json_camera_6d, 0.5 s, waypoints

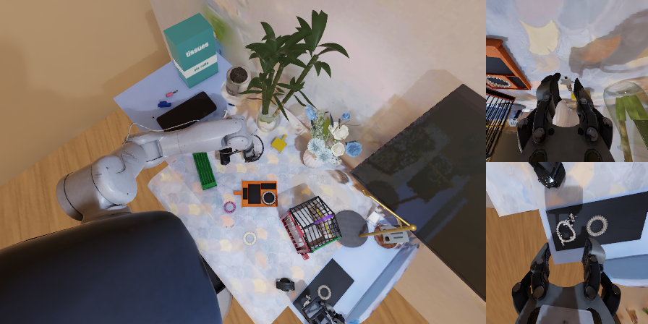R 261 527 817, -19 7 98, 83 -52 20, 64. L 41 -28 1056, 25 32 91, -13 -93 36, 23. Camera 1020, 0 -36 -93
{"right": {"position": [0.261, 0.527, 0.817], "rotation": [-0.525, -0.850, -0.040, 0.829, -0.522, 0.202], "gripper": 0.064}, "left": {"position": [0.041, -0.028, 1.056], "rotation": [-0.958, 0.210, 0.194, -0.130, -0.925, 0.357], "gripper": 0.023}}

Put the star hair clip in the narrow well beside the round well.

{"right": {"position": [0.261, 0.527, 0.817], "rotation": [-0.525, -0.850, -0.040, 0.829, -0.522, 0.202], "gripper": 0.063}, "left": {"position": [0.076, 0.047, 1.032], "rotation": [-0.965, 0.149, 0.217, -0.062, -0.930, 0.363], "gripper": 0.011}}
